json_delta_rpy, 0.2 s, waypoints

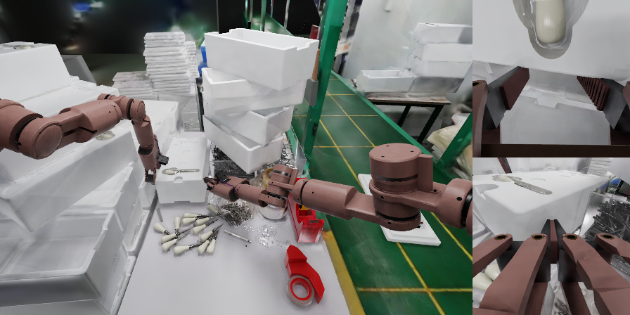R 661 104 111, 67 62 -41, 68 -73 1, 0. L 689 297 113, 29 14 -95, -96 3 -29, 61. Base. Camera 58 -2 681, 79 0 -61, 0 -100 0

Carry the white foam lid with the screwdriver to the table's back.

{"right": {"position": {"x": 3.4, "y": 2.6, "z": -5.3}, "rotation": {"roll": -0.2, "pitch": -0.2, "yaw": 0.6}}, "left": {"position": {"x": 4.2, "y": 3.1, "z": -9.7}, "rotation": {"roll": 0.5, "pitch": -1.0, "yaw": -0.4}, "grip": 0.74}, "base": {"forward": -0.3, "left": -0.3, "turn_left": 0.0}}
